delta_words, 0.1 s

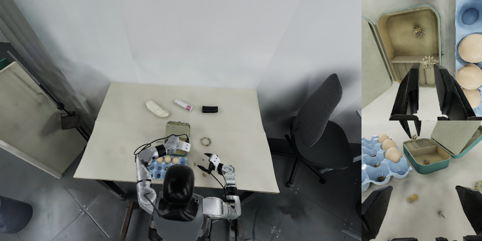R 145 1046 425, -81 31 50, 53 0 85, 82. L -12 1035 497, 9 97 21, -24 23 -94, 18. Camera 1119, 1 83 56, 100 -1 0

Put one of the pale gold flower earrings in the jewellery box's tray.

R right 0 L right 10 down 31 away 17 tipaway 2 tipright 1 close 6
